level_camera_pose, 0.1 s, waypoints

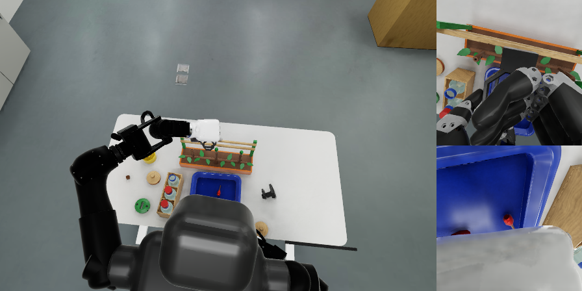R -42 1126 253, -30 77 57, -91 -41 7, 34, tips -37 130 190, -36 185 197, -41 131 146, -61 134 136, -82 139 129. L -24 922 478, -1 100 -3, 100 1 9, 64, tips 51 98 185, 53 194 195, 56 125 144, 76 130 135, 97 134 126. Camera 1180, 1 90 44, 100 -2 0
R489781313470577557409459507034t500500500i500500500m500500500r500500500l500500500 L494730370499600497600501509064t500500500i500500500m500500500r500500500l500500500

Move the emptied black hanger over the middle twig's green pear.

R490781313470576557409459506039t500501500i500499500 L502730368500600496600501509020
